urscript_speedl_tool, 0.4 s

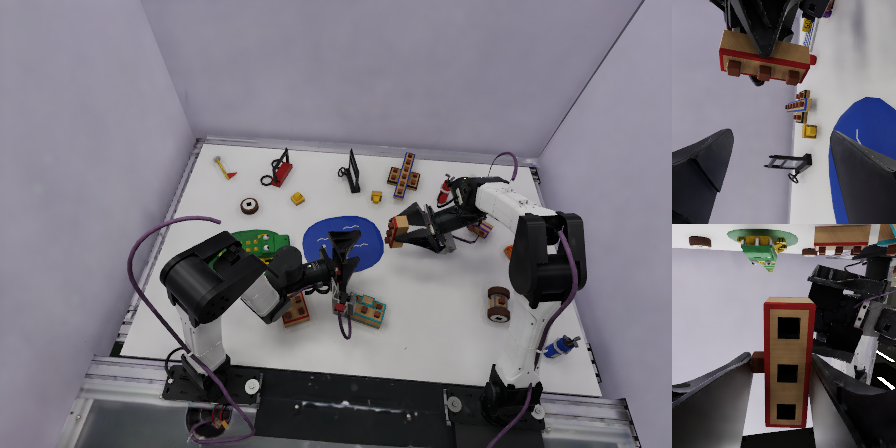R 172 731 479, -85 51 -10, 12 0 -99, 42. L 69 745 432, 94 4 34, 4 97 -22, 85. Camera 882, 2 83 56, 100 -3 0

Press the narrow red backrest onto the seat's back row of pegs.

speedl(in_tool([0.000, 0.000, 0.000, 0.00, 0.00, 0.00]), a=5) # right
rq_move(255) # right
speedl(in_tool([-0.014, 0.005, 0.040, -0.04, 0.19, 0.19]), a=5) # left
rq_move(14) # left
